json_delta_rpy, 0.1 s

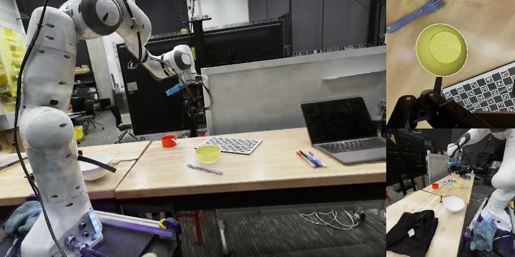R 567 -215 167, -14 -15 -98, 66 72 -20, 88. Camera -394 -567 395, 90 35 -25, 33 -93 -12

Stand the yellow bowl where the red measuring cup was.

{"done": true}
